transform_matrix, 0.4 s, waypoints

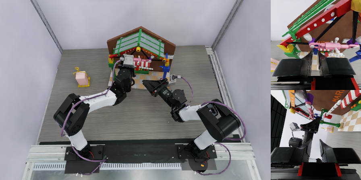R 318 -37 213, 76 63 15, 19 0 -98, 29. L 440 51 222, 100 -8 -2, -8 -100 1, 15. Camera -162 7 966, 50 1 -87, -1 -100 -2
right matrix: 0.621 0.194 0.760 0.318 -0.774 -0.004 0.633 -0.037 0.126 -0.981 0.148 0.213; gripper: 0.029
left matrix: 0.020 -0.082 0.996 0.440 0.009 -0.997 -0.083 0.051 1.000 0.010 -0.019 0.222; gripper: 0.015

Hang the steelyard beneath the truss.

right matrix: 0.621 0.186 0.761 0.318 -0.774 -0.007 0.633 -0.037 0.123 -0.982 0.140 0.214
left matrix: 0.018 -0.082 0.996 0.443 0.020 -0.996 -0.082 0.051 1.000 0.022 -0.017 0.222; gripper: 0.000
